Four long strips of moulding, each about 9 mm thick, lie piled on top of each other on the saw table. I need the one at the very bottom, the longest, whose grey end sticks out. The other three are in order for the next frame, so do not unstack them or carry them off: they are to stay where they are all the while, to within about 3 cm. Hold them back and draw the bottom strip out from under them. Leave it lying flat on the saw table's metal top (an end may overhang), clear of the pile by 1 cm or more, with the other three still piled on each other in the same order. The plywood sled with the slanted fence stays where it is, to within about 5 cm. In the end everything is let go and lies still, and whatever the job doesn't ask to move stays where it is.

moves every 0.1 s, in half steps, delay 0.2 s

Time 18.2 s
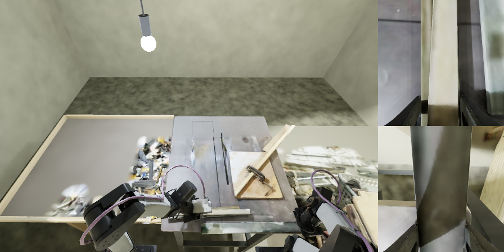C547 R623717299518598499502499400040 L516716313564577503505499400033

R503498505 L499490502500500500514
R502496507 L496484499
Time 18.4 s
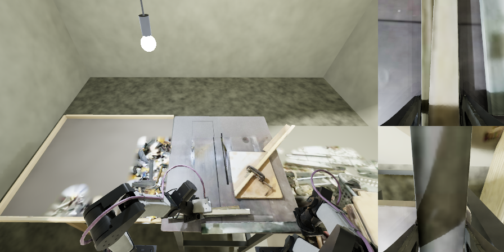C547 R623717299518598499502499400040 L516716314564576503505499400050

R502496509502500499490 L488456497
R503496513 L483428494
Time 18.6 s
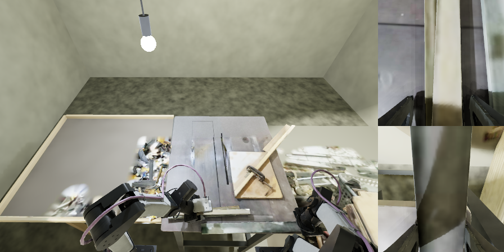C547 R623717299518598499502499400040 L517716314565576503505500400051

R503496511 L484432492
R505496514502502499490 L477434486
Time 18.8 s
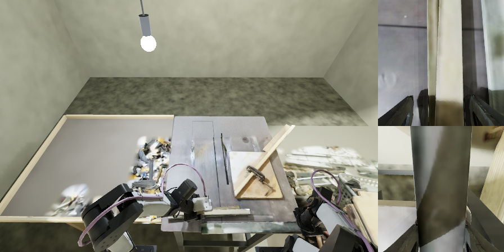C547 R623717299518598499502499400040 L516711315565576504506501400051

R504496516 L464450478491502510500
R504496516 L460450477489502510500
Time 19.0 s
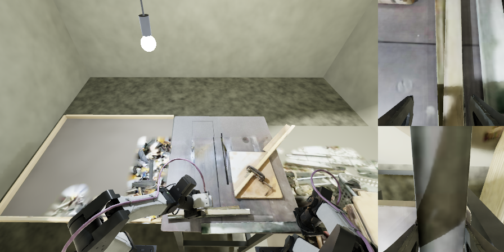C547 R623717299518598499502499400040 L517704316567574506506503400051

R502498515504504499490 L468454481492502508500
R502498515504504499490 L468466479492502508500
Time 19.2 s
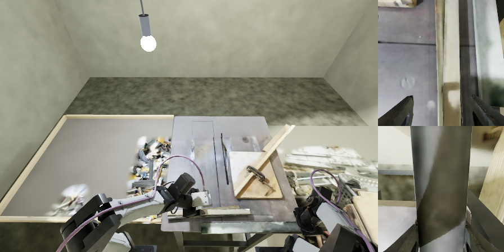C547 R623717299518598498502498400040 L515699316566575506506502400051

R502498515504504499490 L469476477492502508500
R504498516504504499490 L471480478492502506500
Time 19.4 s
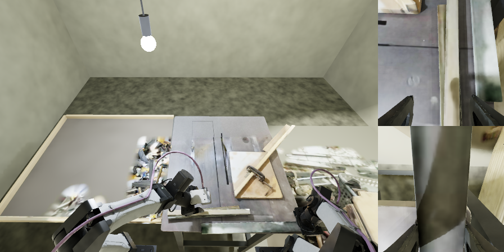C547 R623717299518598498502497400040 L514695316566575506506502400051

R504498516506504500490 L476478481495502505500
R504498516506504500490 L479478484495502505500
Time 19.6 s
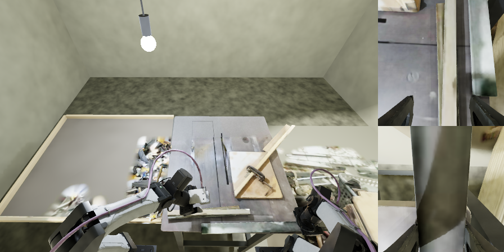C547 R623717299518598497502497400040 L512694315565576505506501400051

R504500516506502500490 L481480485495502503500
R504500516506502500490 L481480485
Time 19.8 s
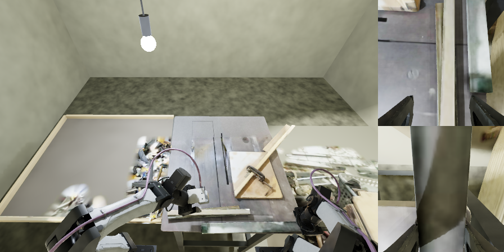C547 R623717299518598497502497400040 L511692315565576505506501400051

R504500516506502500490 L483480485
R504500516506502500490 L485482486
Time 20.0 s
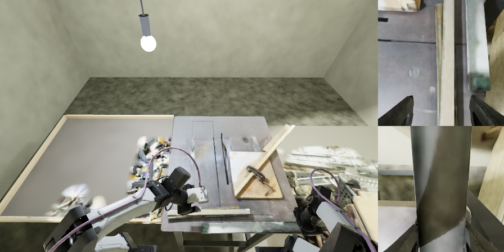C547 R623717299518598497502497400040 L510691315565576504506501400051

R504500516506502500490 L489486487
R504500516506502500490 L489492487
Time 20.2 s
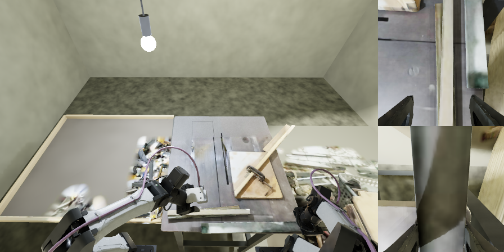C547 R623717299518598497502497400040 L510690315565576504506501400051

R504500516506502500490 L491494487
R504500516506502500490 L492494490
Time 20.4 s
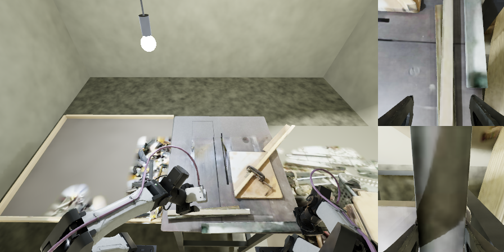C547 R623717299518598497502497400040 L509689315565576504506500400051

R504500516506502500490 L492492490
R502500515506502500490 L492492490
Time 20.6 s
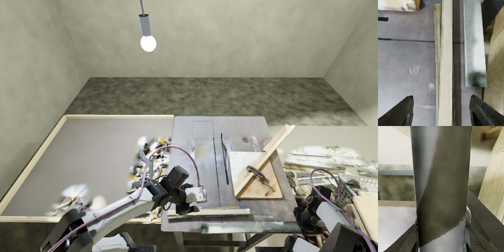C547 R623717299518598497502497400040 L509690315565576504506500400051

R504500516506502500490 L494492490
R504500516506502500490 L494492490
R504500516506502500490 L494492490
R504500516506502500490 L494492490
R504500516506502500490 L494494490
R504500516506502500490 L494494490
R504500516506502500490 L494492490
R504500516506502500490 L494492490
R504500516506502500490 L494492490
R504500516506502500490 L494492490
R504500516506502500490 L494494490
R504500516506502500490 L494494490
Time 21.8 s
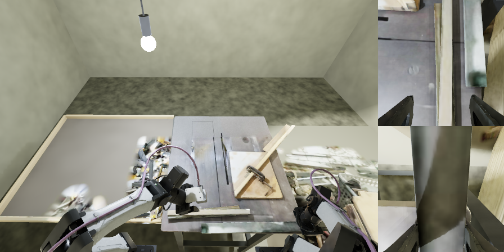C547 R623717299518598497502497400040 L509689314564576504506500400051

R504500516506502500490 L496496493
R504500516506502500490 L497498495
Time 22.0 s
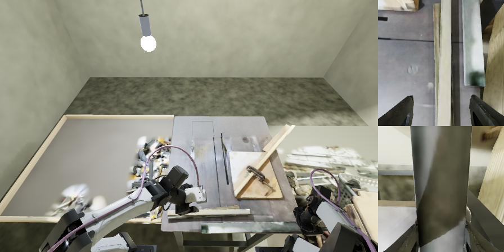C547 R623717299518598497502497400040 L509689314565576503506500400051

R504500516506502500490 L497500495
R504500516506502500490 L499498496
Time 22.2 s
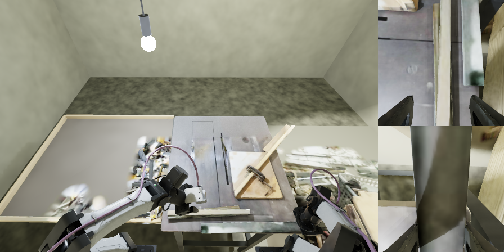C547 R623717299518598497502497400040 L509689314564576503505499400051

R502500515506502500490 L499498496
R504500516506502500490 L499498496
R504500516506502500490 L499498496
R504494516506502500490 L499498496
R504490516506504500490
R504488516506504500490
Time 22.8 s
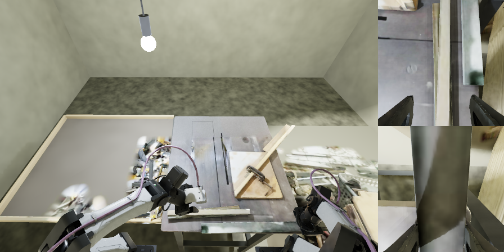C547 R623717299518598497502497400040 L508689314564576503505499400051

R504488516506504500490
R504492517507504498490
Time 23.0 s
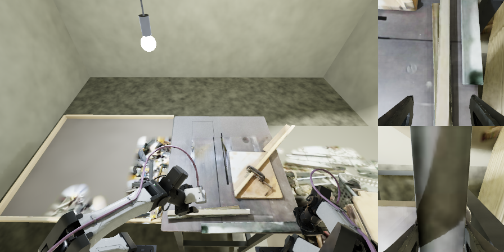C547 R623717299518598497502497400040 L508689314564576503505499400051

R504496517506504500490
R506498518506502500490
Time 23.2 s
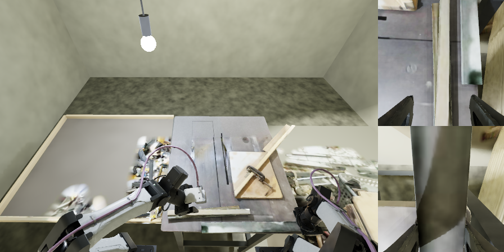C547 R623717299518598497501497400040 L508689313564577503505499400051

R506500518506502500490
R504500516506502500490
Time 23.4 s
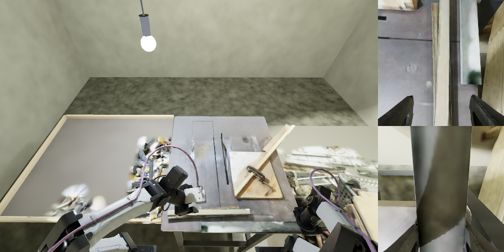C547 R623717300518598497501497400040 L508689313564577503505499400051

R504500516506502500490
R504500516506502500490
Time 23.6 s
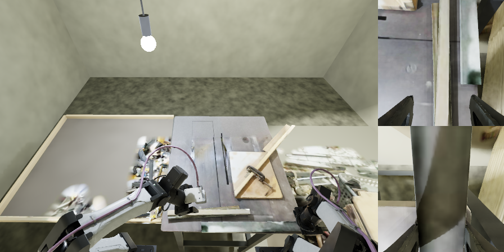C547 R623717300518598497501497400040 L508689313564577503505499400051

R504500516506502500490
R504500516506502500490
R504500516506502500490
R504500516506502500490
R504500516506502500490
R501500511506502500526
R499498504506502500526
R499488504506502500524
R497478510508502500500
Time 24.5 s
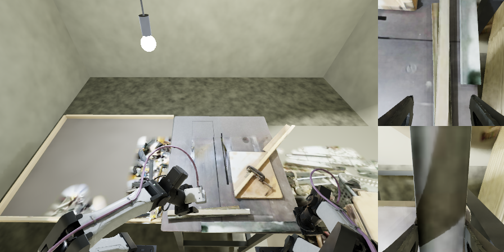C547 R624717299518598496501496400064 L508689313564577503505499400051

R498446514508502502500
R496418515506502502500
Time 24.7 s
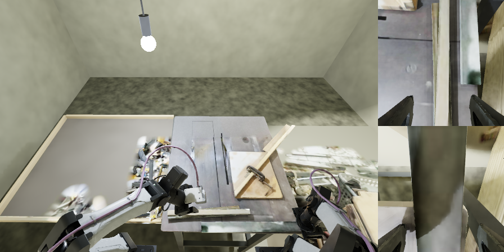C547 R623716299519598498501497400065 L508689313564577503505499400051

R498386524506502502500
R490374522
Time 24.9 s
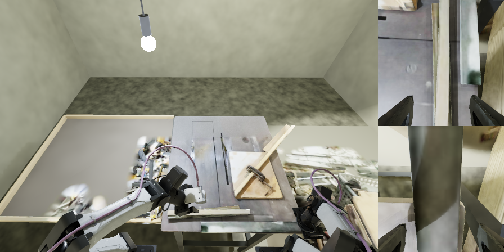C547 R624712300519598498501498400065 L508689313564577503505499400051

R483382516
R479394511498502508500
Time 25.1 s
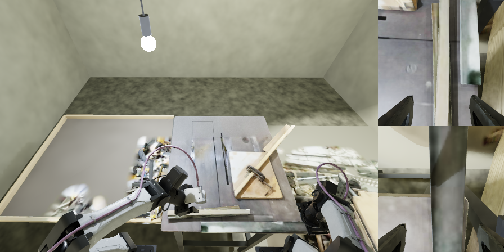C547 R625702303521598501501501400065 L508689313564577503505499400051

R480434499496504507500
R483466494496504507500
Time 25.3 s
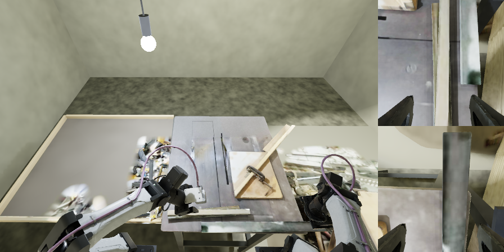C547 R625693305521598502502502400065 L508689313564577503505499400051

R486488492497504505500
R490490497
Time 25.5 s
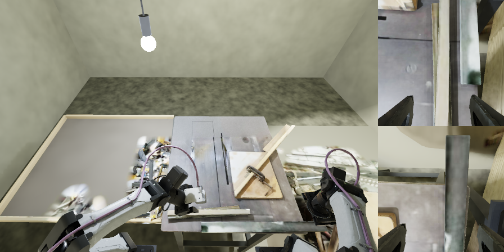C547 R624690305520598501501500400065 L508689313564577503505499400051

R495490505
R496488507
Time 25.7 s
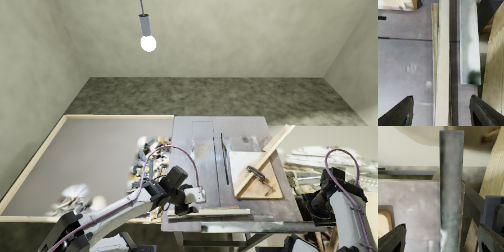C547 R623690304519598499501499400065 L508689313564577503505499400051

R498488508
R498488508
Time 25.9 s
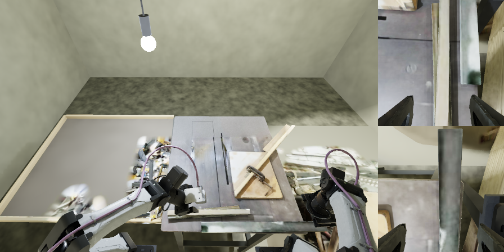C547 R623690304519598499500498400065 L508689313564577503505499400051

R498488508
R498488508
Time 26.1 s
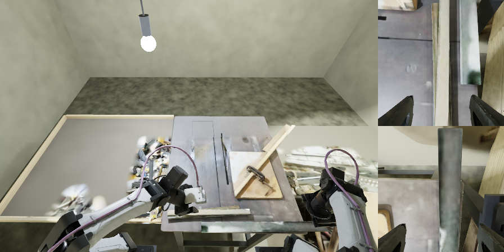C547 R622690303518598498500498400065 L508689313564577503505499400051

R498488508
R500488508
R498488508
R500488508
R500488508
R500488508
R500488508
R500488508
R500490508
R500494506
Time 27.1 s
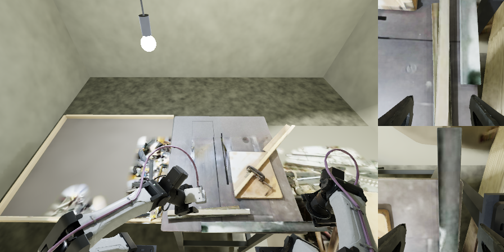C547 R622689304519598499500499400065 L508689313564577503505499400051

R499496504
hold
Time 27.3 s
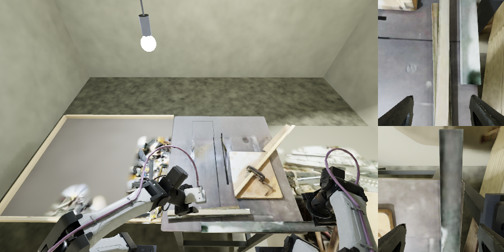C547 R623689304519598499500499400065 L508689313564577503505499400051

hold
hold
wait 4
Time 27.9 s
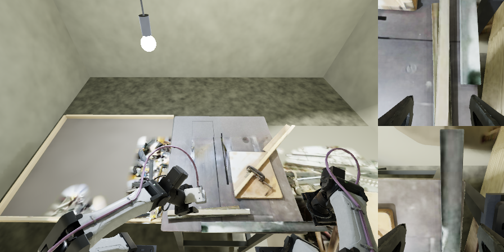C547 R622689304519598500500500400065 L508689313564577503505499400051

hold
hold
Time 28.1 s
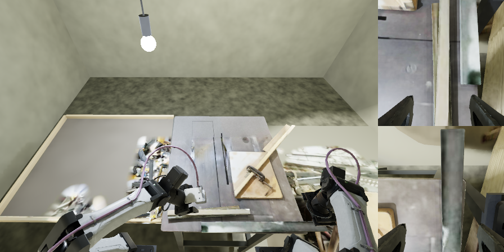C547 R622689304519598500500500400065 L508689313564577503505499400051

hold
hold
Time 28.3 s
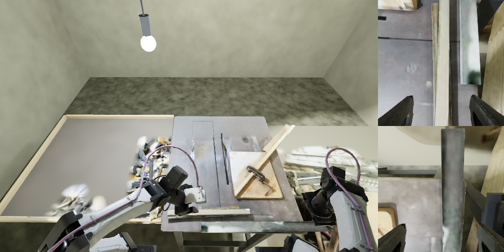C547 R622689304519598500500500400065 L508689313564577503505499400051

hold
hold
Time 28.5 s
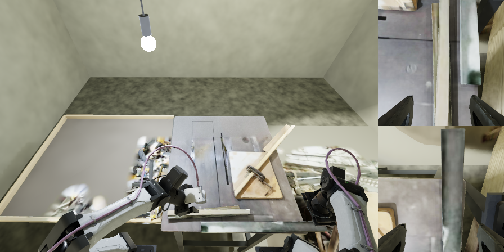C547 R622689304519598500500500400065 L508689313564577503505499400051

hold
hold
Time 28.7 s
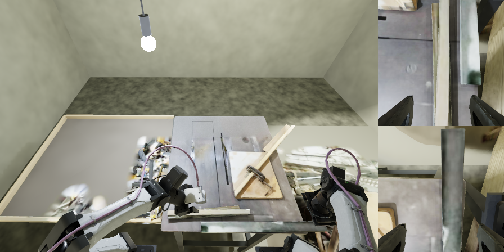C547 R622689304519598500500500400065 L508689313564577503505499400051

done
